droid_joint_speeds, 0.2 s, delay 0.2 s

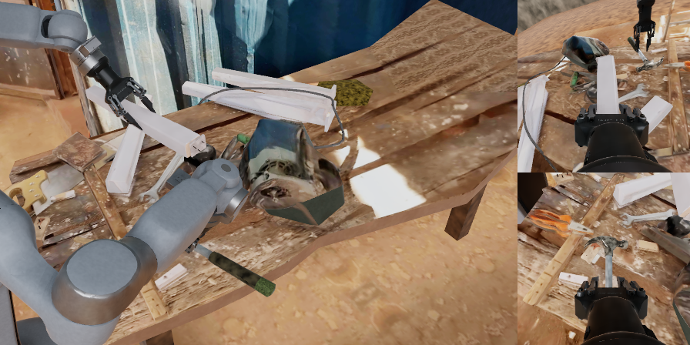R joints -10 27 -47 95 5 0 -63, 421 -240 39, 1 41 -91, 93 34 17, 44. L joints 27 -26 26 -102 -28 21 40, 504 124 128, 34 -64 -68, -94 -23 -25, 54. Camera 61 -996 998, 43 60 -67, 81 -58 0

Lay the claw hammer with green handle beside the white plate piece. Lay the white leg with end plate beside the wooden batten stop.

[0.16, -0.18, 0.11, 0.01, 0.15, 0.12, -0.26, 0.47, 0.09, 0.09, 0.05, -0.32, 0.02, 0.06, -0.08, 0.87]
